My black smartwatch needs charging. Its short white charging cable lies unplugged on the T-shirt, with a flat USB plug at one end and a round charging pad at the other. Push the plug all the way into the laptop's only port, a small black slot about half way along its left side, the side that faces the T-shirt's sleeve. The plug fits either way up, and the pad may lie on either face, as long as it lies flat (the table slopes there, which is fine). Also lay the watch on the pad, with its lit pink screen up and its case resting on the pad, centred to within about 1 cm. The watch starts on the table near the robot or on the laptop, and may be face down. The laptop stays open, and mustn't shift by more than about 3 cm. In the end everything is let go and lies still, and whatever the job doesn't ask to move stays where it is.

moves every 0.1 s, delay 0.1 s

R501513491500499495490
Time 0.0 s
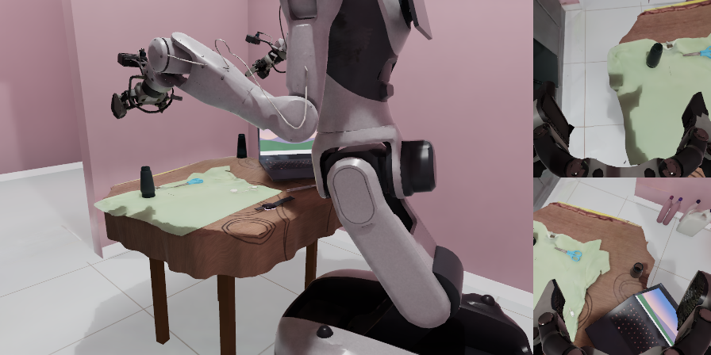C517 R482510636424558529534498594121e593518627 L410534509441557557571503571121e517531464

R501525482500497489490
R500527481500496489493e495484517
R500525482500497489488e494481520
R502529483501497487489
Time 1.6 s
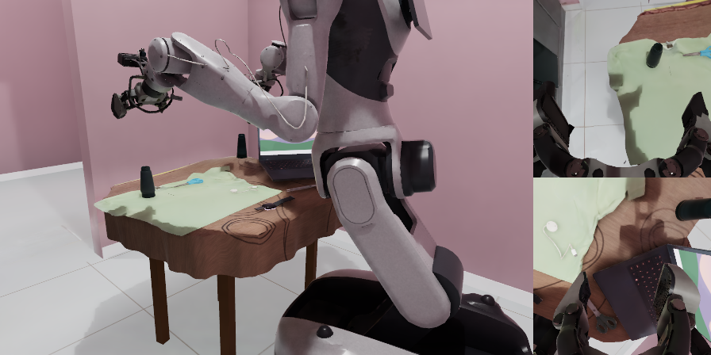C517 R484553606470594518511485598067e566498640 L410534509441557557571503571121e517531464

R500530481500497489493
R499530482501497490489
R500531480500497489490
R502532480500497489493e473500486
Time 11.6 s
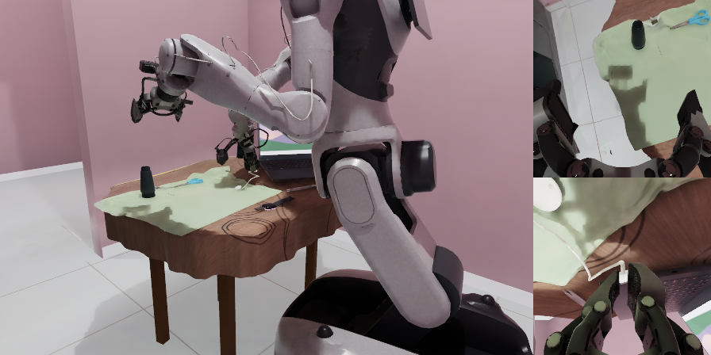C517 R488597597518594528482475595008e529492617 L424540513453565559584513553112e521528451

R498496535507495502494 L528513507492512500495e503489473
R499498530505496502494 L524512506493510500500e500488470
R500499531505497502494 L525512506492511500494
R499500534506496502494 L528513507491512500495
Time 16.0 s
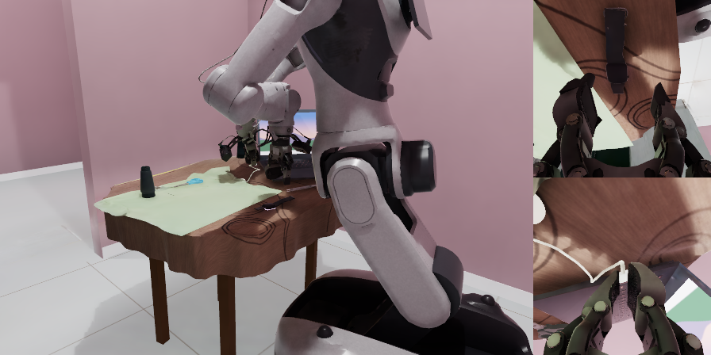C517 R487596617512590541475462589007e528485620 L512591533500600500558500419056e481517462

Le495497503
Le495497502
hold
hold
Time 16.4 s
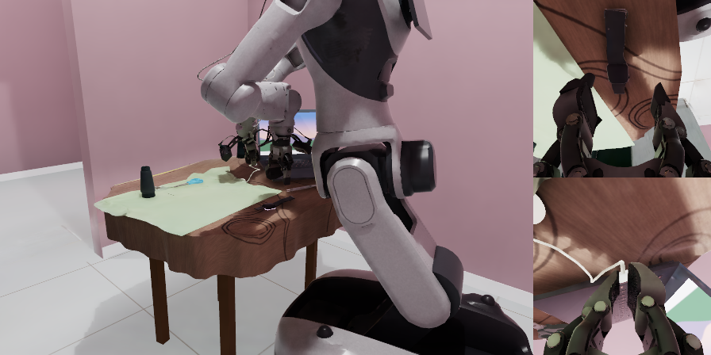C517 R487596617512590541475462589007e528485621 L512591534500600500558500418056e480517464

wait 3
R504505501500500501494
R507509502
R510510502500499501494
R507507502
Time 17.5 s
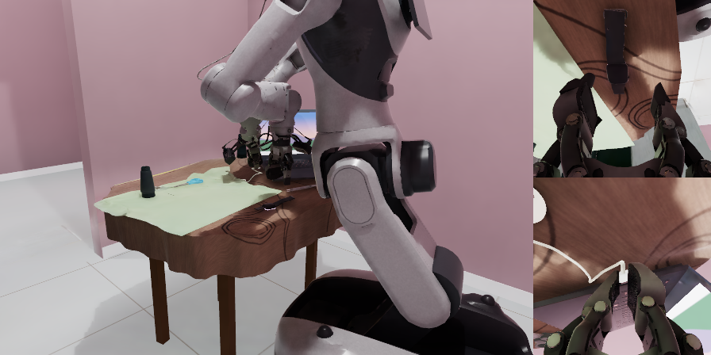C517 R490600617510590542475462589007e530487622 L512591534500600500558500418056e480516464

R506506502500500501494
R506506502
R505504501
R503502501
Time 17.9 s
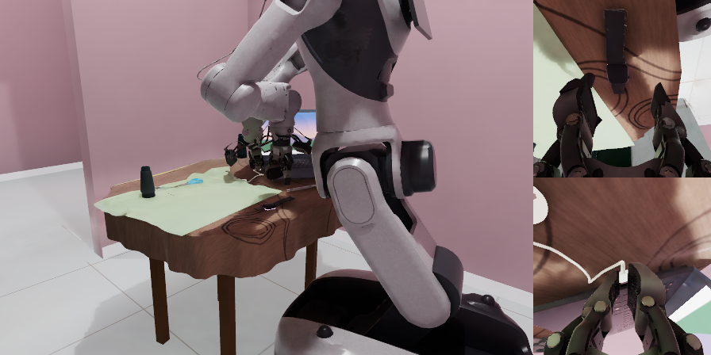C517 R492602618509591542476462589007e531488623 L512591534500600500558500418056e480516464

R502501501
R502501501
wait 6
R501500500
R502500500
R503500501
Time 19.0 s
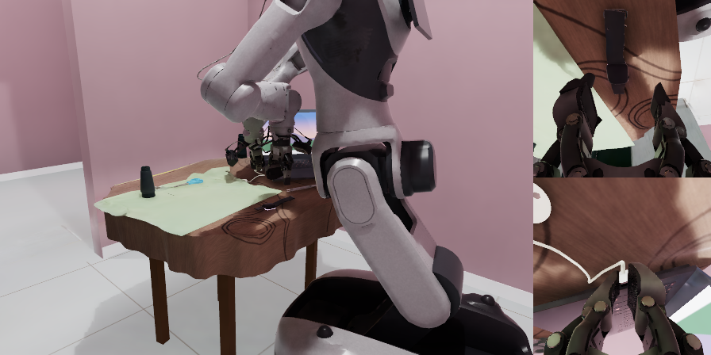C517 R493602618509591541476462589007e531488623 L512591534500600500558500418056e480516464

R503500501
R502500501
R501499501
R502499501
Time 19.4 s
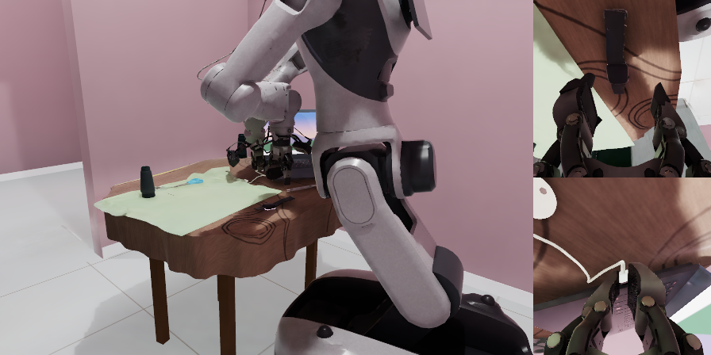C517 R493602618509591542476462589007e532488624 L512591534500600500558500418056e480516464

R503499501
R503500501
R503500501
R504500501
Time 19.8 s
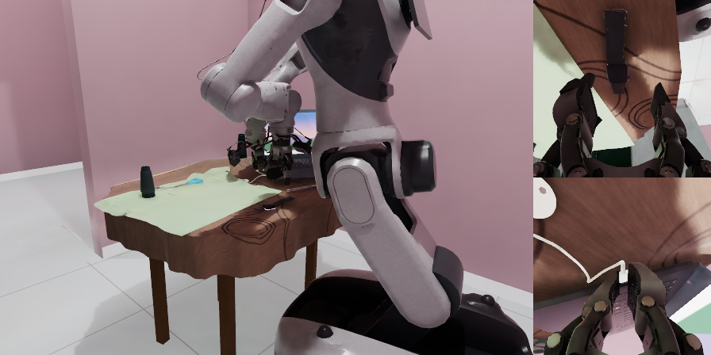C517 R494602618509591542476461589007e532488624 L512591534500600500558500418056e480516464

R505500501
R506500501
R507500502
R506500502
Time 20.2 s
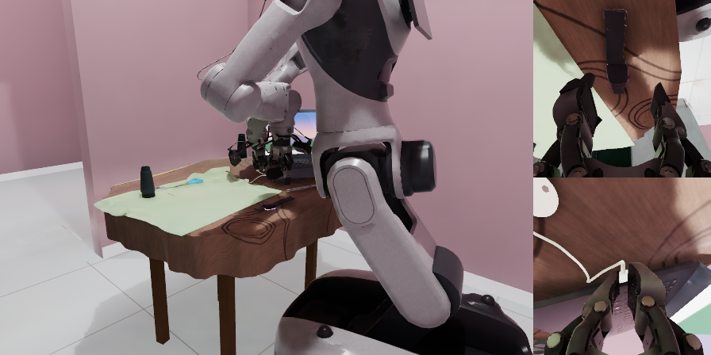C517 R495602618508591541475462589007e533488625 L512591534500600500558500418056e480516464

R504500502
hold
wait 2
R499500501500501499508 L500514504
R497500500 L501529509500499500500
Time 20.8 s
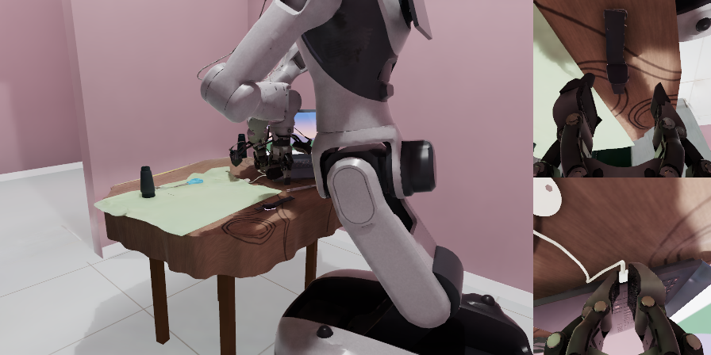C517 R496602619509591541476462589008e533488625 L512592535500600501558501419056e480517465

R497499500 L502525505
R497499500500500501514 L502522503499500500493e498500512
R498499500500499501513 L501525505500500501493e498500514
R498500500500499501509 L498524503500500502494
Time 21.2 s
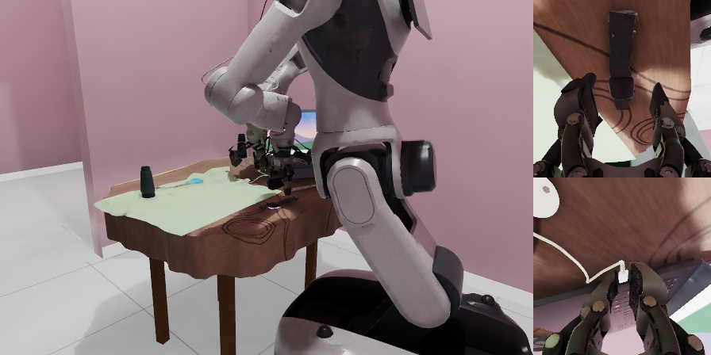C517 R496602619510590541476462589019e533488625 L513603537500600501559501419050e482518468

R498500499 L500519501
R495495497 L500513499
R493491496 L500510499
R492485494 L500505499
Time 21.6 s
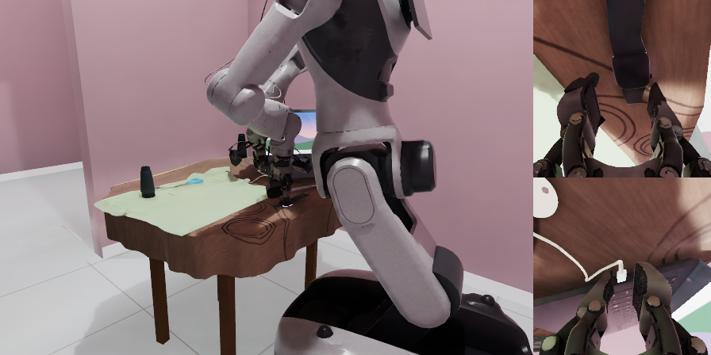C517 R495600619510590542476461589020e533486625 L513609538499600501559501419048e482519471

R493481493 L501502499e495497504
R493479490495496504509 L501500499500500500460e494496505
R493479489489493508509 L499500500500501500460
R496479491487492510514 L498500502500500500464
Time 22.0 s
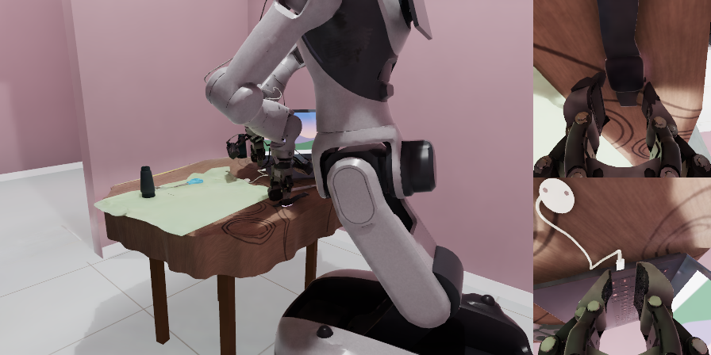C517 R492593615503594535473467590028e535481630 L513609537500600501559500419033e481518472

R496478493487492511510 L498500501500500500469
R497478491487491511515 L500487500500500500469
R497478492487491511510 L500475500500500500469
R497479491487492510515e538493523 L500468502
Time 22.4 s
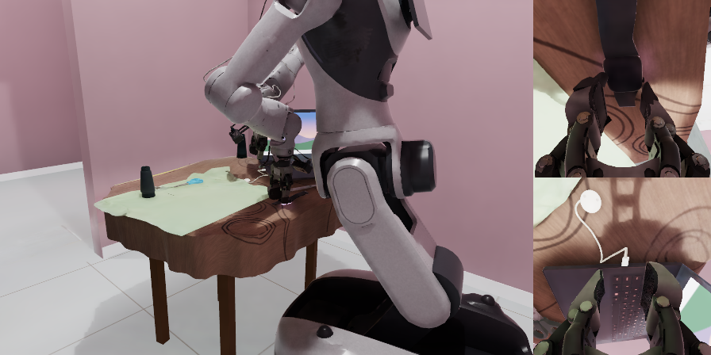C517 R491585611484597517465479591045e547475640 L513605537500600500559500419032e480517471

R496478492487492510510e539496520 L499468502e485487502
R498487495492496506506 L500481501e488490504
R501495500497499502500 L498494501
R499498499 L500501498
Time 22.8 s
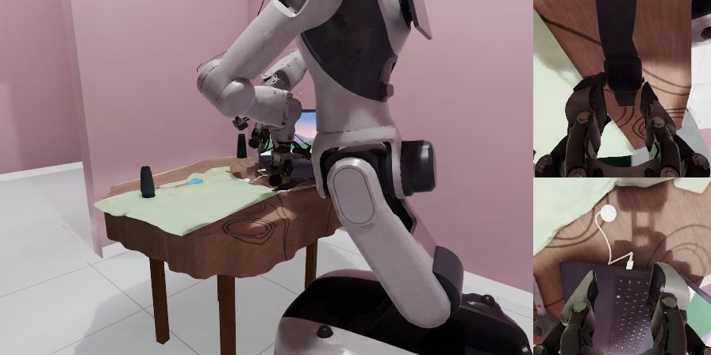C517 R490580609476597504460486591054e556474645 L513597538500600501559501419032e476514471

R498499499
R498499499
R499499499
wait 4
L491507493
L483514486
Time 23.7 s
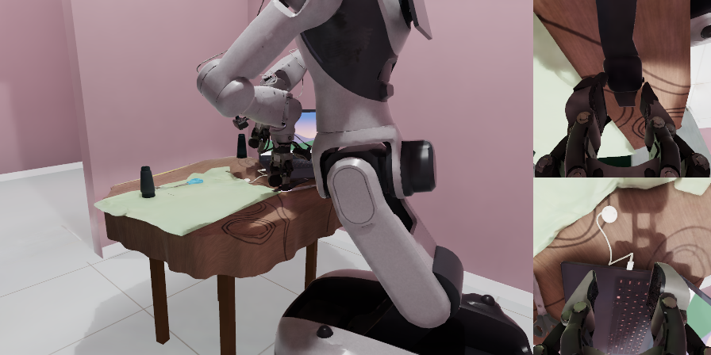C517 R490580609475597504460486590054e557474646 L513598537501600501559501419032e476514470

L477518480
L478518481
L481516484
L484515487
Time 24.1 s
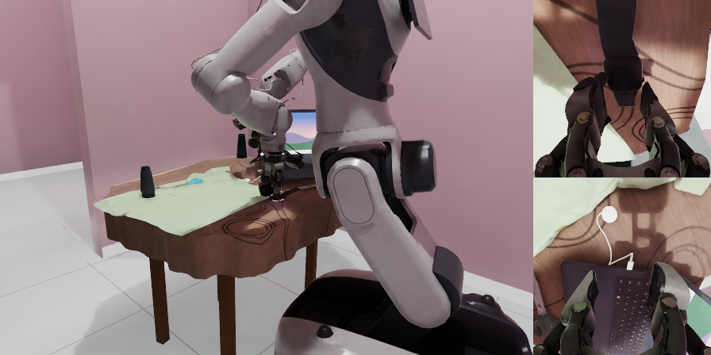C517 R490580609475597504460486590054e557474646 L504605530500600501559501419032e474512465

L492512493
L496510496
L500505499
L501502500
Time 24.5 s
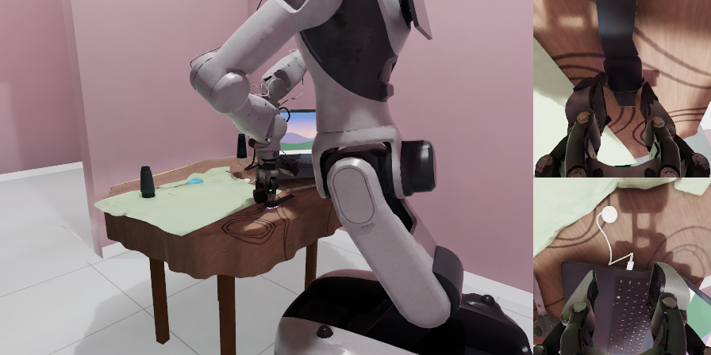C517 R490580609475597504460486590054e557474646 L501609528500600500560501420032e474511463

L502500500500501500521
L502500500500501500521
L502500500500501500518
hold
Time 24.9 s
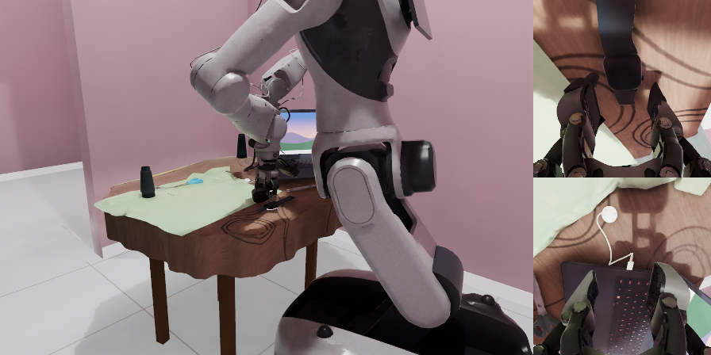C517 R490580609475597504460486590054e557474646 L502609528500600500559501419052e474511463

hold
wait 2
L505496504
L509492509
L516492514501498499500
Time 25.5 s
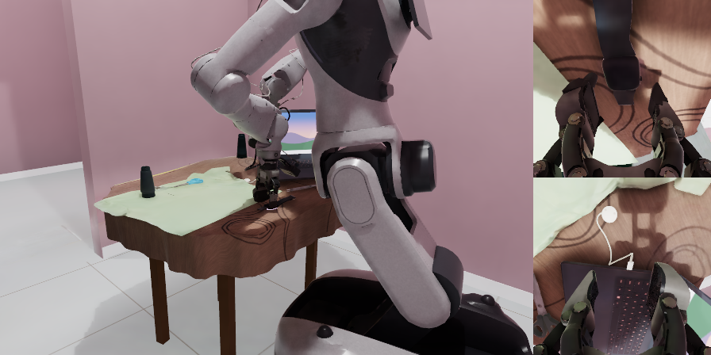C517 R490580609475597504460486590054e557474646 L504607529499600500558500419052e475512465

L516495516501496500500
L515498513500497500500
L512499511500497499500e502503514
L509499508e500501512
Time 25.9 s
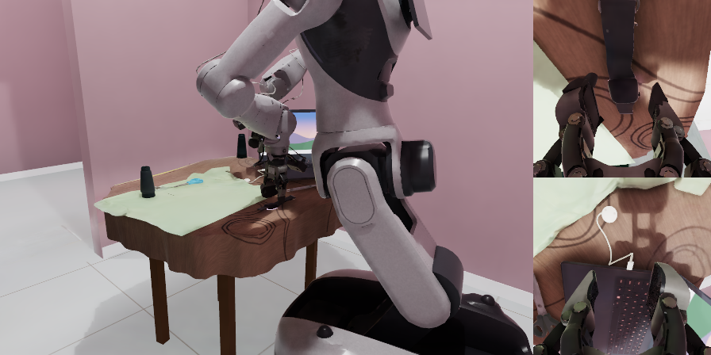C517 R490580609475597504460486590054e557474646 L510606534500600500562500421052e477514469

L506500507
L505500505500498500500
L505500505
L505500504
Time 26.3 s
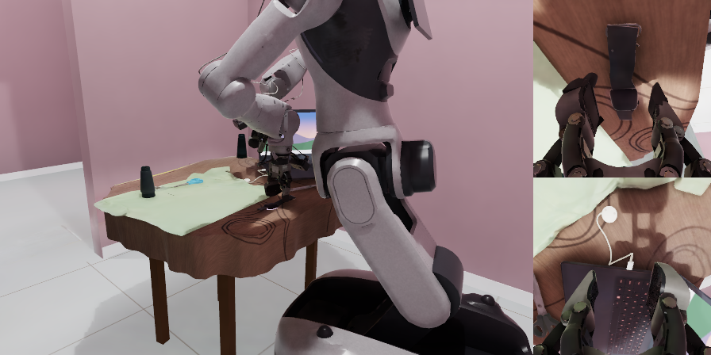C517 R490580609475597504460486590054e557474646 L513606536500600500563500422052e477515472

L505500505
L504500505500498500500e498498510
L503500504e495496510
L499500502
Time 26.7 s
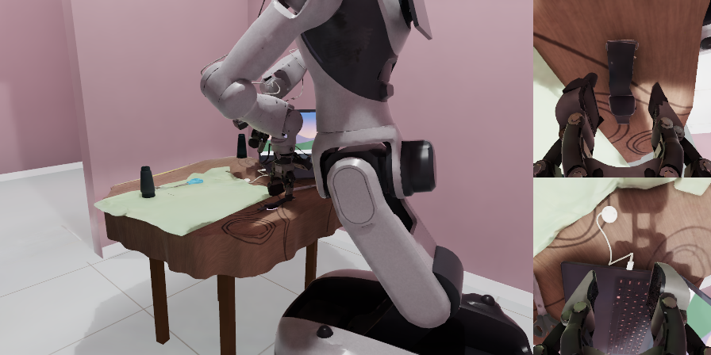C517 R490580609475597504460486590054e557474646 L515606538500600501564500423052e477515474

L498500500
hold
hold
L499505500500499500494
L499509501500499501494
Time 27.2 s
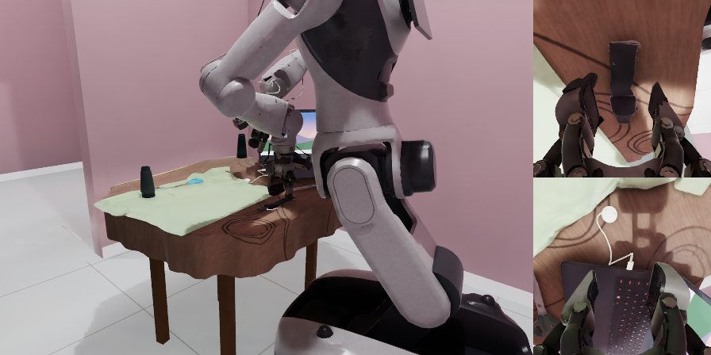C517 R490580609475597504460486590054e557474646 L514606538500600501564500423050e477515476

L500509500499499501494
L502508500
L501505500
hold
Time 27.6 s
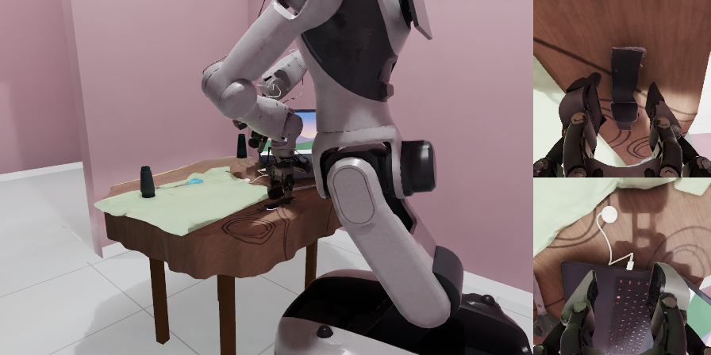C517 R490580609475597504460486590054e557474646 L514609538499600500565500424045e478516476

L501500500501501500460
L501500500501501500460
L501500499500500500469
L500500499500500500481
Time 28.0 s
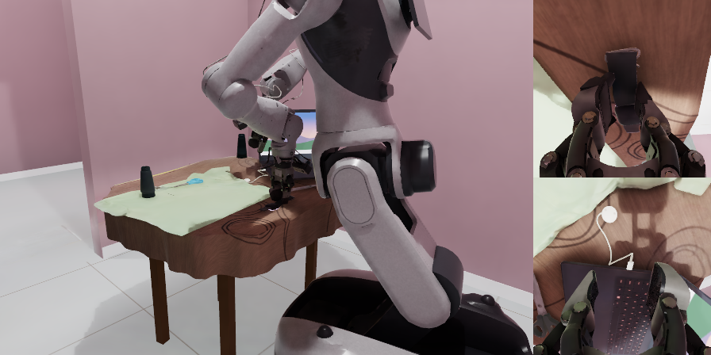C517 R490580609475597504460486590054e557474646 L514609539499600501565501424020e478516476

L500500500500500500481
L500500500500500500481
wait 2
L500487500
L500475500
L499468503e486487501
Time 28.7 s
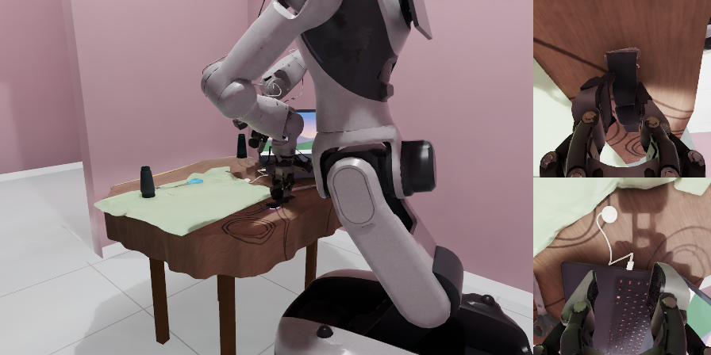C517 R490580609475597504460486590054e557474646 L515605538499600500564500424020e476514476

L498468503e484485503
L497480502
L498493502
hold
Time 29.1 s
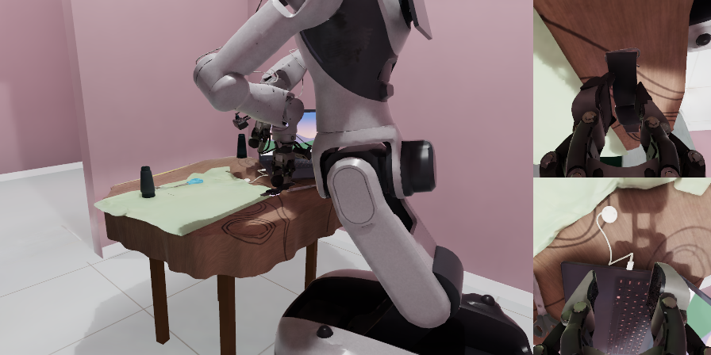C517 R490580609475597504460486590054e557474646 L515597538500600500565501424020e472511475

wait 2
R500497495493503499500 L496495504507504501490
R500495490486506497500 L493489507513507501490
R499494490483508497500 L491487505515509502490
R499494491483508497500 L491487506516509502490
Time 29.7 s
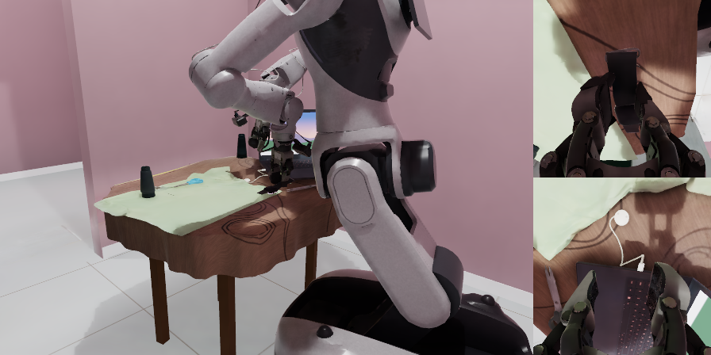C517 R490578605478597489465503594054e560474647 L512593541498599516558514420020e470508470

R499495491483508497500 L493487505516509502490
R499495491483508497500 L492486505515509502490
R500495490483508497500 L492486505515509502490
R500495491483507497500 L491487505516509502490
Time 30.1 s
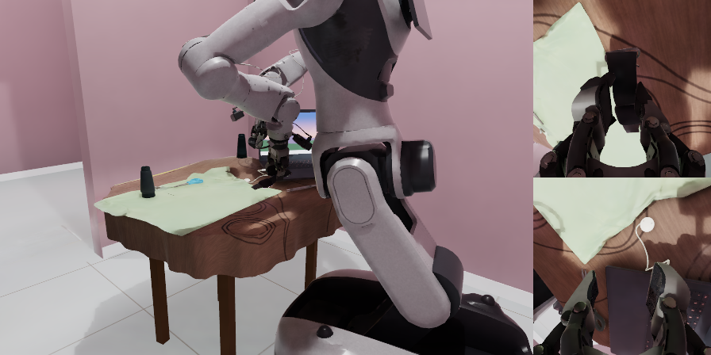C517 R490575600480592467475528593054e564476648 L509588544500592539547534419020e467502460

R500495491483507497500 L492488505516509502490
R500496491483508497500 L491488504515509502490
R500496490483508496500 L491488505515509502490
R500497490483507496500 L491488505515509502490
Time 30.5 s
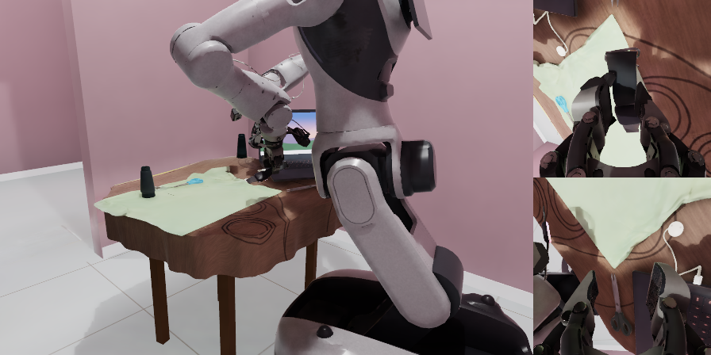C517 R489573595479582447486551585054e567480648 L507583547504581559535554424020e465496452

R500497490483507496500e507516498 L491489505515509502490
R501498490483507496500e507517497 L490490504515508503490
R501499489482508496500 L490491504515508503490
R501500490483507496500 L491492504515509502490
